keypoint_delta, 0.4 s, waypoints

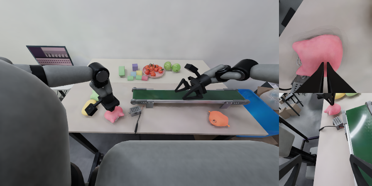R 204 348 334, -83 49 -26, -5 40 92, 89. L -151 457 314, 0 100 1, -69 -1 73, 5. Base. Camera 515, 0 72 70, 100 0 0

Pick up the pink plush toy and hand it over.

R500500500500498496500502504 L515474484454494549522506477
